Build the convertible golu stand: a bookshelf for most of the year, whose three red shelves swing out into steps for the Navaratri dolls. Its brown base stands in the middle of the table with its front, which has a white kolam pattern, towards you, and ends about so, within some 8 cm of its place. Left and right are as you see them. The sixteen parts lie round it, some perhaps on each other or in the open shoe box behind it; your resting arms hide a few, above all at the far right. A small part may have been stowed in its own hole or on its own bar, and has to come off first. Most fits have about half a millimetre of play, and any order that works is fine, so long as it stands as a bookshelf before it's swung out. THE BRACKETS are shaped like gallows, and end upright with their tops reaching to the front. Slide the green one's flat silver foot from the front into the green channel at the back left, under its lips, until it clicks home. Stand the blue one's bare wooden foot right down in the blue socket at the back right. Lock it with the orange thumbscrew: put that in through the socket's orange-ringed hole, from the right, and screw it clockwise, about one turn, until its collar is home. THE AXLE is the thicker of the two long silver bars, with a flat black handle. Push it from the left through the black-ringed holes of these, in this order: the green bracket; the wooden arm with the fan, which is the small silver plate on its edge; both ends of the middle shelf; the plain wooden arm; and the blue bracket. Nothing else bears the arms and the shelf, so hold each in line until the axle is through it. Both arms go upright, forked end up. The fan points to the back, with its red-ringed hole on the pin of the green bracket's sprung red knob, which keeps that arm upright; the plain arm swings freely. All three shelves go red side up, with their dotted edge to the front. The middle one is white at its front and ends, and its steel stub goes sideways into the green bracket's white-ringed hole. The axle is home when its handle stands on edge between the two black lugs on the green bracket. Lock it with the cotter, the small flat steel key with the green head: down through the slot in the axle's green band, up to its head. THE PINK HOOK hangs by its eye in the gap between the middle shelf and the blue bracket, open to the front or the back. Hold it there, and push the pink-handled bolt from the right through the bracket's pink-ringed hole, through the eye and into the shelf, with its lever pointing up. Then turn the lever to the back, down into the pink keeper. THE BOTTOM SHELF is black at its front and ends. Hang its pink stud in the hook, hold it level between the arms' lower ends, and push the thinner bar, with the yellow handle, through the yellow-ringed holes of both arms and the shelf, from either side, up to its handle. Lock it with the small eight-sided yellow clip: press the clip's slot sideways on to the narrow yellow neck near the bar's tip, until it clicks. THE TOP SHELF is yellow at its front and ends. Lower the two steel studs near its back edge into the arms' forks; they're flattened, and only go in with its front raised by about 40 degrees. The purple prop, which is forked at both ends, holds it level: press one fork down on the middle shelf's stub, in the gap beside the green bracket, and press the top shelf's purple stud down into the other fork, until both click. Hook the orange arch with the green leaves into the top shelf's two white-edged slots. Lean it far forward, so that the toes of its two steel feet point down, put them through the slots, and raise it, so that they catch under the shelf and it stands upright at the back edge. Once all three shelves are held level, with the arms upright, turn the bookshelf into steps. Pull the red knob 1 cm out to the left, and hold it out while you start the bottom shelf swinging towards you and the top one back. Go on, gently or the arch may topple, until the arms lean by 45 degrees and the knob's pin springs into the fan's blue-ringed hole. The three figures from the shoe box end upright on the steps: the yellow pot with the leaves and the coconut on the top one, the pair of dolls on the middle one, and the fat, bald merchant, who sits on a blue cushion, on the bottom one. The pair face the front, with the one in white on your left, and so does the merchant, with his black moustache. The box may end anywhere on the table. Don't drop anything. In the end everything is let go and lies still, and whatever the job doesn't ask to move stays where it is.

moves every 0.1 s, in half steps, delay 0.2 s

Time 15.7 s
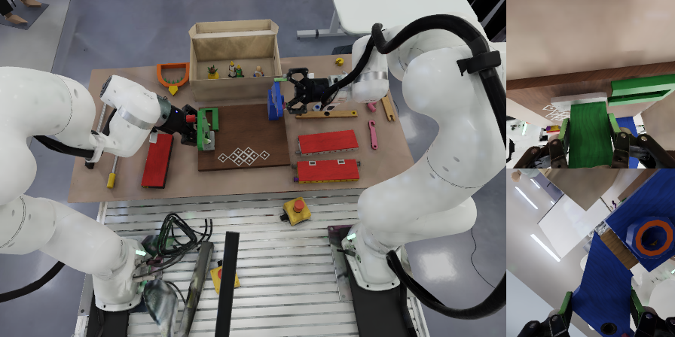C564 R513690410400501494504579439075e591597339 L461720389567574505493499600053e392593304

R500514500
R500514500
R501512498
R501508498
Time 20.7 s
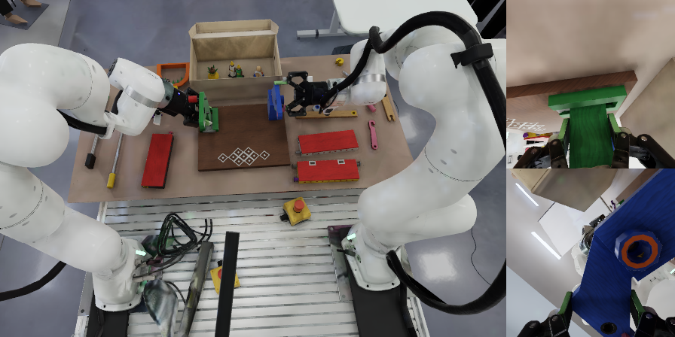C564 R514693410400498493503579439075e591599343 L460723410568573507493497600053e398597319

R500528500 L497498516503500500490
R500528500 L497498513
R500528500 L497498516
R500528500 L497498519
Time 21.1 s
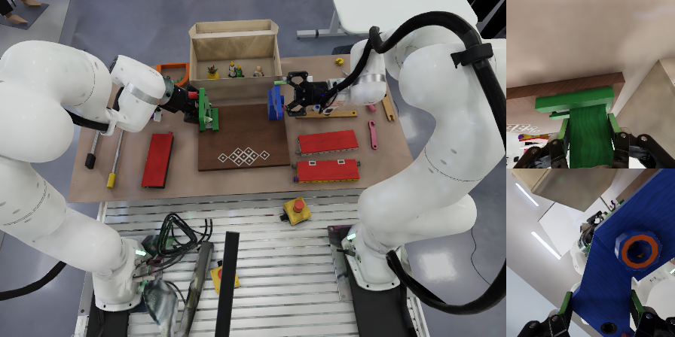C564 R514693410400498493503579439075e591599343 L460723413568573508492496600053e398598321

R500528500 L497498519
R500528500 L497498519
R501528498 L497498516
R501528498 L497498516
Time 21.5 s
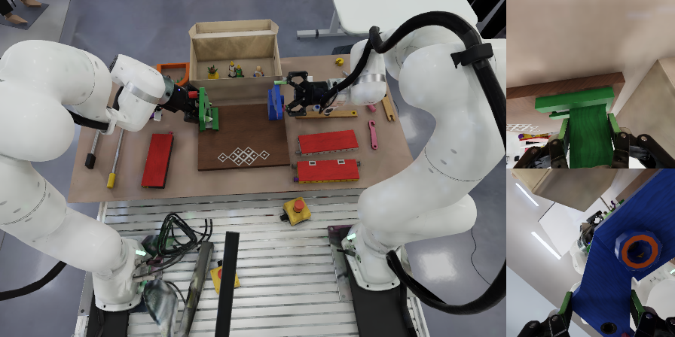C564 R514693410400498493503579439075e591599343 L460723414568573508493496600053e398598322

R501528498 L497498516
R501528498 L497498516
R501528498 L497498516
R501528498 L497498516
R500514500500500497490 L498500509
R500500500500500500490 L500500500500500500490
R500500500500500500514 L500500500500500500516
R500500500500500500508 L500500500500500500516
R500500500500500500508 L499500502500500500516
L499498502500500500510
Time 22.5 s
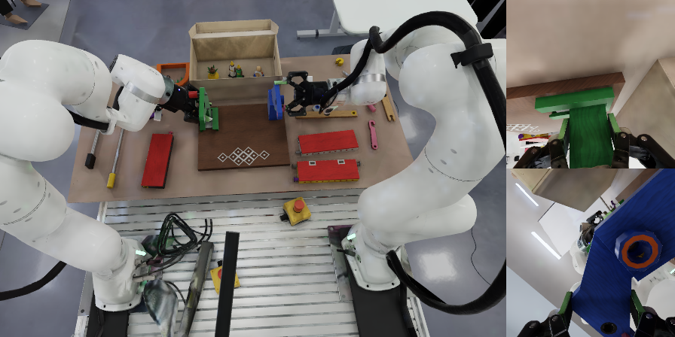C564 R514693410400499493503579439078e591599343 L460723414568573508493496600055e398598322

R500494500
R500496500
hold
hold
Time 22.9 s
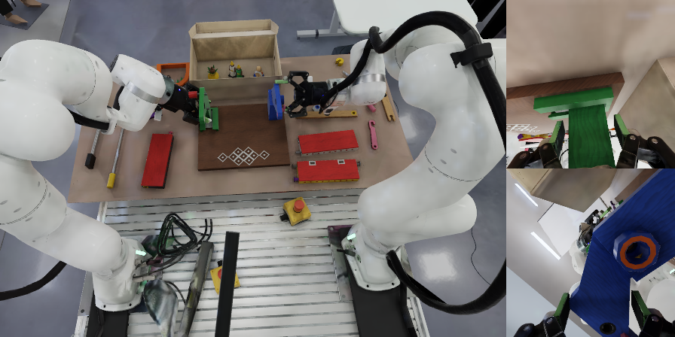C564 R514693410400498492503579439083e591599343 L460723414568573508493496600069e398598321

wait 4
R529500503 L480480496
R560500506 L458460494
R579502514494508495500 L437458497505510504500
R574502520486516491500 L432476500506520508500
R539502512489514491500 L455496504504516508500
R540500518488516490500 L454500508505520509495
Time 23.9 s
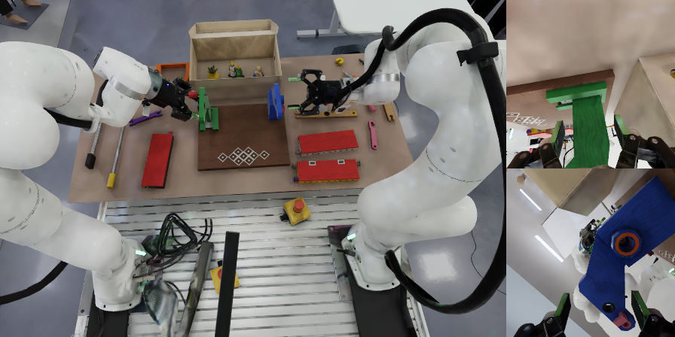C564 R526694413400500497502577437083e594598342 L451716413567574506498493600069e394596316

R549506528482522487500 L444504511511528512495
R566504534479528485495 L425504515510532513494
R562500528479528485495 L425506515510532513500
R557504529480528483495 L433506515511532515495
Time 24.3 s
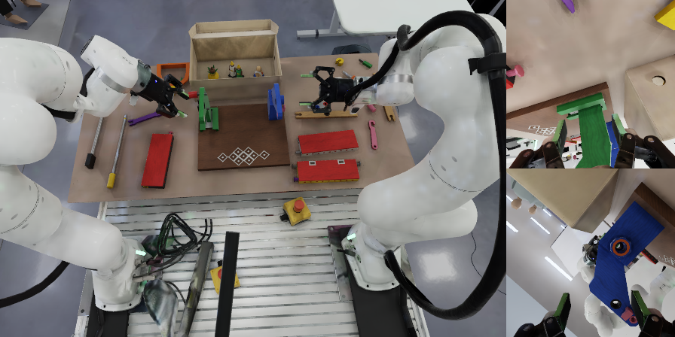C564 R536694418401509511498570428083e595595335 L439716415562579500516488598063e392596317

R558504530482528485500 L433506515511532515500
R561504530480528486500 L429504514510532513495
R561504530479526485500 L429504514510532513500
R560506532479526485495 L430506515510532513495
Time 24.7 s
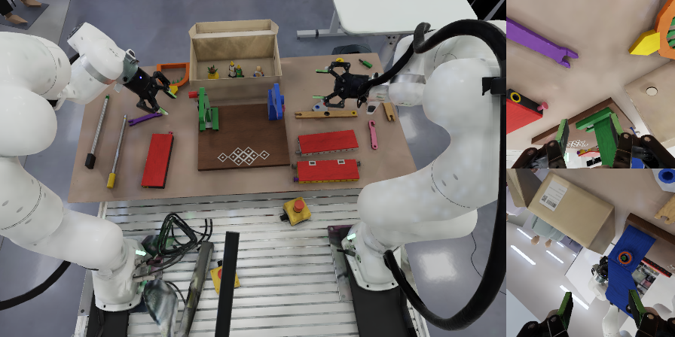C564 R549695424407522529489559420077e595592325 L424717417552585493540483590058e391597320

R560506532479526485495 L430506515510532513500
R559514529479528485495 L430504515510532513500
R558520527479526485500 L430504515511532515500
R555526528479526485500 L430504515511532515495
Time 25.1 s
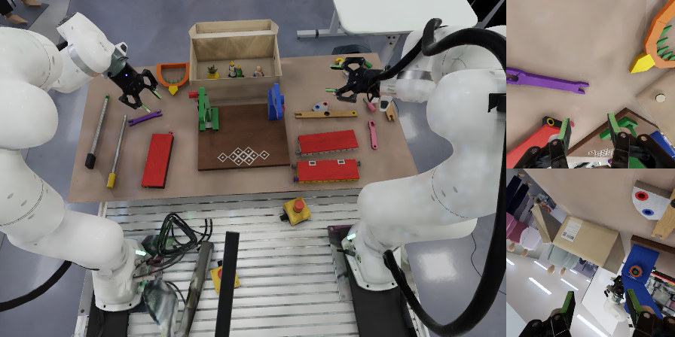C564 R562696430417537542478548415072e594591318 L409718419541590488561482577052e389598322

R554530529479526485500 L430506515511532512495
R555532531480526483500 L429506516511532512494
R555534531480526483500 L429506516511532515500
R555534531479526485494 L432504516511532515495
